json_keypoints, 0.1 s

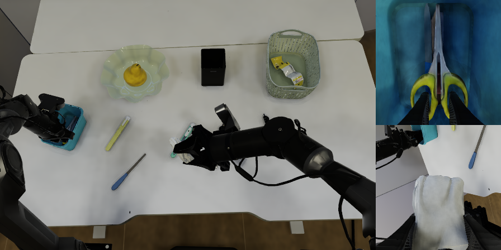R 233 48 227, 1 88 -48, -30 -46 -84, 37. L 340 436 39, 8 -3 -100, -24 -97 1, 16. Camera 8 1 887, 41 6 -91, 4 -100 -5
{"right": {"points": [232.1, -57.0, 285.2, 241.3, 61.2, 251.0, 224.2, 35.0, 203.5]}, "left": {"points": [330.4, 439.6, 158.9, 335.2, 418.2, 39.6, 344.0, 453.0, 39.1]}}

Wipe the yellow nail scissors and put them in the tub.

{"right": {"points": [232.1, -56.9, 285.3, 235.7, 52.7, 235.6, 229.7, 43.5, 218.9]}, "left": {"points": [331.4, 441.2, 155.7, 339.8, 428.9, 36.2, 344.7, 448.3, 36.2]}}
